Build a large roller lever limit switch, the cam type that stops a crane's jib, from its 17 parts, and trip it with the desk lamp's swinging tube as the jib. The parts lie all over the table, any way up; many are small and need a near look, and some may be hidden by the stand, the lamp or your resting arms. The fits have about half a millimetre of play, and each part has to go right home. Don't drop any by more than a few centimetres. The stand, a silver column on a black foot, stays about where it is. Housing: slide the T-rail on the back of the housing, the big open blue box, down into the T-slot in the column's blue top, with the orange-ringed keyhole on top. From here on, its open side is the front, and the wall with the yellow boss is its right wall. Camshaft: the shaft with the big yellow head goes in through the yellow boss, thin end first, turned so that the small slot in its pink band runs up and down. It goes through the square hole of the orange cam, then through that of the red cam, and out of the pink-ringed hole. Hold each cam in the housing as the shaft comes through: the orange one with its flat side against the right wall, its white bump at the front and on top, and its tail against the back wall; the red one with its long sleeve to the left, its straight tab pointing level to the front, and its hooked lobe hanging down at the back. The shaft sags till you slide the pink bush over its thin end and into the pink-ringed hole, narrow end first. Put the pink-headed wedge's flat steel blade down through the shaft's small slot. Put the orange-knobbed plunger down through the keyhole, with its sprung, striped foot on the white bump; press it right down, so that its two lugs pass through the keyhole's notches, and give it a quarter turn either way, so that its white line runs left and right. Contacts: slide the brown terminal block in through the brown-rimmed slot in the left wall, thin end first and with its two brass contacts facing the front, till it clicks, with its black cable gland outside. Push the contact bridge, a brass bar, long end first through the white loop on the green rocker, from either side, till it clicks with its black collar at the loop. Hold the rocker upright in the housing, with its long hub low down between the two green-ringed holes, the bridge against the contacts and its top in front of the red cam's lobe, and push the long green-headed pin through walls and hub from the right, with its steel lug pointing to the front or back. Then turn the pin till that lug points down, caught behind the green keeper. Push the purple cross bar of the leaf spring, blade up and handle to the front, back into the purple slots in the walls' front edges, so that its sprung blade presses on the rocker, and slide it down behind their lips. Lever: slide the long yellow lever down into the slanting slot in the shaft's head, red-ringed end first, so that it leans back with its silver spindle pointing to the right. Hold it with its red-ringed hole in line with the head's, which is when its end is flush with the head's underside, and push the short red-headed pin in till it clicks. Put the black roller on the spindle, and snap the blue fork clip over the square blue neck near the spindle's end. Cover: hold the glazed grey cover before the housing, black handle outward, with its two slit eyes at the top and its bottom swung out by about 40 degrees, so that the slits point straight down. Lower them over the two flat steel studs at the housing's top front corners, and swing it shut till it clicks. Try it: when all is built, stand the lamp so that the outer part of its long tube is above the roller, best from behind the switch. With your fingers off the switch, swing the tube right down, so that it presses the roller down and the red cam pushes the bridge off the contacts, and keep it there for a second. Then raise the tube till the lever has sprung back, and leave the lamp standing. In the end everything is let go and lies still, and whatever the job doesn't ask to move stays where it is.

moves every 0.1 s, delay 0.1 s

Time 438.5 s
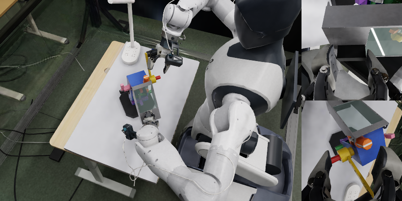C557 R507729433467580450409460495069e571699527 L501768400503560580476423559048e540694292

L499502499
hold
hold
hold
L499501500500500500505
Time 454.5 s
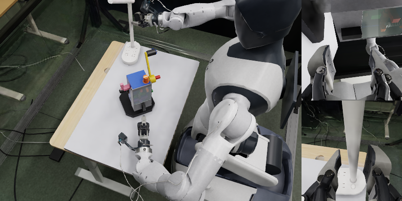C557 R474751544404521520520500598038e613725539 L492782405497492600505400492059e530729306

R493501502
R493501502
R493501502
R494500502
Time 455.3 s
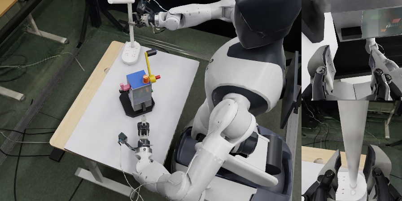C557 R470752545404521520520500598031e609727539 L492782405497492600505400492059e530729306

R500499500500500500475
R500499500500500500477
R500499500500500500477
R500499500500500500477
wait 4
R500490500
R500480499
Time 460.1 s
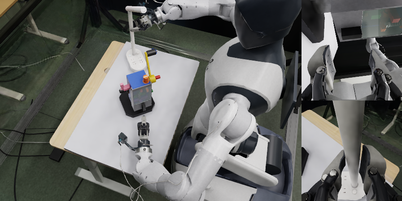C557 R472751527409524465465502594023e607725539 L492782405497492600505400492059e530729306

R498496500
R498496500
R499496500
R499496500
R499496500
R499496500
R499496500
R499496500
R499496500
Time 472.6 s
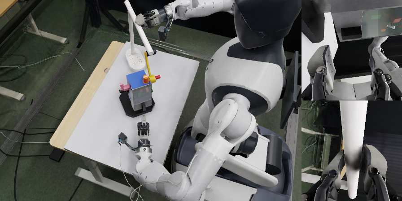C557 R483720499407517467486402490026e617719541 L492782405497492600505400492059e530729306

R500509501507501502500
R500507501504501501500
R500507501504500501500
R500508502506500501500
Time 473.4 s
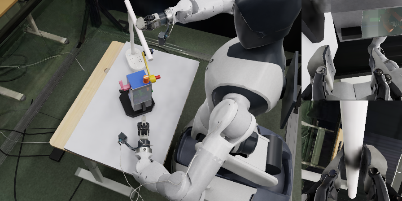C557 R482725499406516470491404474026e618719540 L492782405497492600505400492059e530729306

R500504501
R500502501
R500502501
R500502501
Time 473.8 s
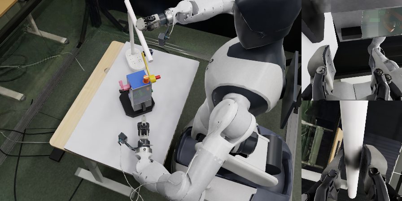C557 R482725499406516470492404474026e618719540 L492782405497492600505400492059e530729306

R500503501
R500503501
R500502501
R500502501
R500502501
R500502501
R500502501
R500502501
R500502501
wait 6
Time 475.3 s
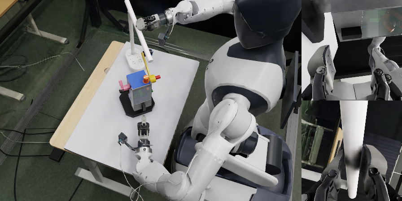C557 R482726499406516471492404473026e618719540 L492782405497492600505400492059e530729306

hold
hold
hold
hold
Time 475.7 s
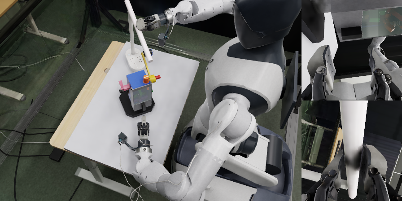C557 R482726499406516471492404473025e618719540 L492782405497492600505400492059e530729306

hold
hold
R500494499495500498500
R500489498490500496500
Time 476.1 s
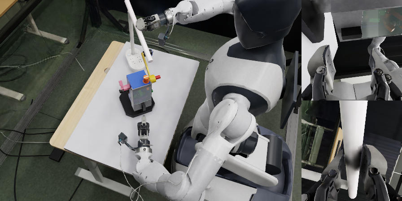C557 R482726500406516471491404475025e618719540 L492782405497492600505400492059e530729306

R500484497488499496500
R500483497488499496500
R500483497488499496500
R500483498488499497500
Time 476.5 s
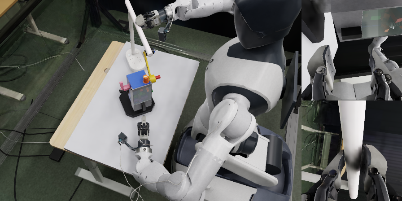C557 R483721500407518468484402491025e617719541 L492782405497492600505400492059e530729306

R499483499488499497500
R499483499487500496500
R499483500487500496500
R499483501488499496500
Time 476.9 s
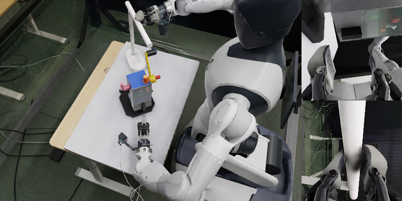C557 R482715500408517465478403509025e616718541 L492782405497492600505400492059e530729306

R499489500493499498500
R499494499
R500496498
R500496498
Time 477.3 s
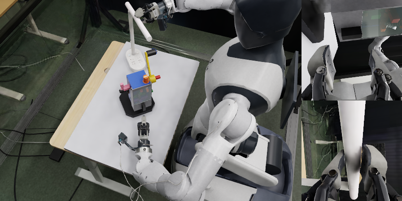C557 R482713501409518464475404516025e616718541 L492782405497492600505400492059e530729306

R500496498
R500496498
R500496498
R500497498
R500497498
R500497499
R500497499
R500497499
R500497499
R500497499
R500498499
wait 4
R500499500500500501535
R500499500500500501535
R500501502500500500525
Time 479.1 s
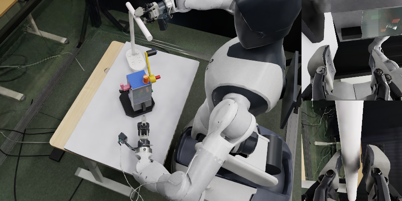C557 R482712500409516463476404517043e615718541 L492782405497492600505400492059e530729306

R500502502501501499507
R499503503
R499503502
R500503502
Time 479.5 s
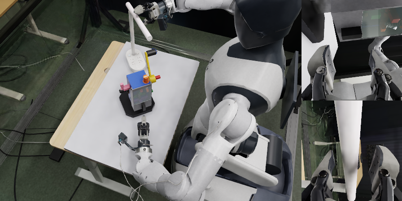C557 R482711499409516463476404516059e616718541 L492782405497492600505400492059e530729306

R514500509
R525498514
R520499513
R517501509
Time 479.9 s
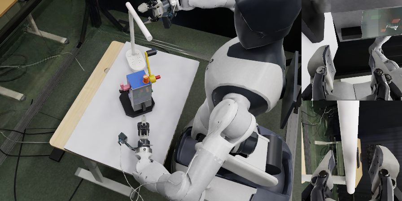C557 R489710502408516463477404516059e623716540 L492782405497492600505400492059e530729306

R518501509
R517500511
R514501509
R511501507
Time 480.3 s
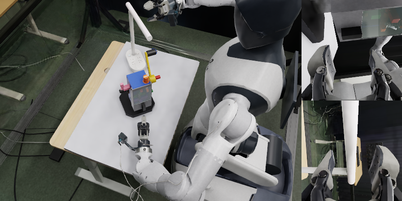C557 R495709505409516463477404516059e630714539 L492782405497492600505400492059e530729306

R509502507
R507502506
R507502506
R507501506
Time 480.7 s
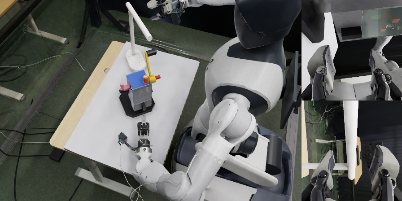C557 R498708506409516463476404516059e634712539 L492782405497492600505400492059e530729306

R507501506
R505502505
R503503504
R501502503
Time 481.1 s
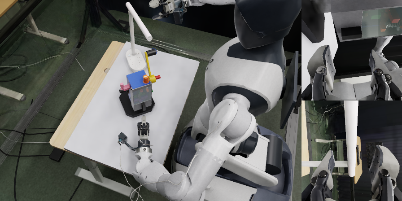C557 R500708507409516463476404516059e636711538 L492782405497492600505400492059e530729306

R500503503
R500503503
R500503503
R500503503
R500503503
R500503502
R500502502
hold
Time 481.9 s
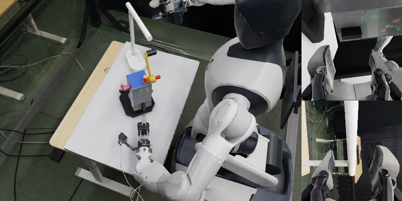C557 R500708507408516463476404516059e636711538 L492782405497492600505400492059e530729306

hold
hold
hold
hold
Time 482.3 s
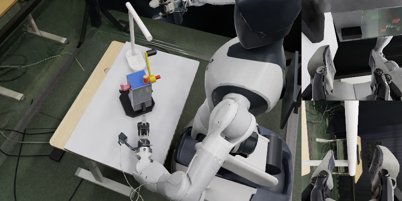C557 R500708507408517463476404516059e636711538 L492782405497492600505400492059e530729306

hold
hold
hold
hold
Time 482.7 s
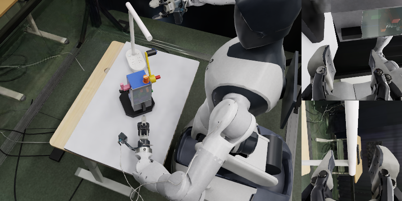C557 R500708508408517463476404516059e636711538 L492782405497492600505400492059e530729306

hold
hold
hold
hold
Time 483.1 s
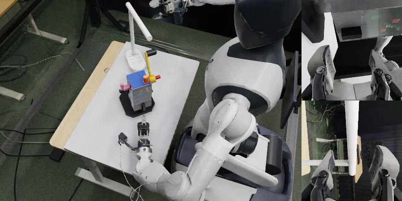C557 R500708508408517463476404516059e636711538 L492782405497492600505400492059e530729306

done
